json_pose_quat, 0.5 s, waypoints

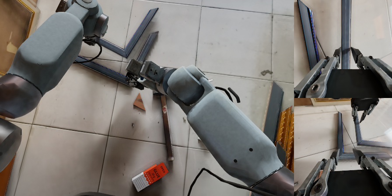R 471 124 71, 28 65 -71, 96 -26 14, 45. L 607 290 35, 28 23 -93, 93 -31 20, 32. Camera 248 0 737, 20 6 -98, 17 -99 -2
{"right": {"position": [0.471, 0.124, 0.071], "rotation": [0.177, -0.719, -0.583, -0.335], "gripper": 0.045}, "left": {"position": [0.607, 0.290, 0.035], "rotation": [0.010, -0.790, -0.586, -0.182], "gripper": 0.032}}

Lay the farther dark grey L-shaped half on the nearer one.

{"right": {"position": [0.471, 0.124, 0.070], "gripper": 0.044}, "left": {"position": [0.537, 0.273, 0.048], "rotation": [0.002, -0.777, -0.601, -0.186], "gripper": 0.015}}
